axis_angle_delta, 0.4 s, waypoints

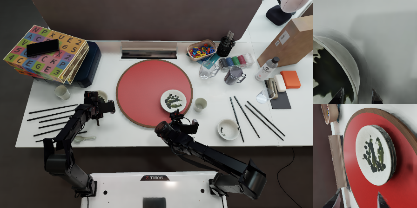R 315 -109 153, 81 -16 -56, -55 9 -83, 37. L 399 298 44, 41 8 -91, -89 -16 -42, 26. Camera 3 1 1024, 39 -2 -92, -2 -100 1

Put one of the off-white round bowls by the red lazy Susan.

right rotation: 0.12 -0.92 0.38 0.2; gripper: 3.8
left position: 0.4 0.0 -0.5; rotation: -0.30 -0.25 -0.92 1.2; gripper: 0.0
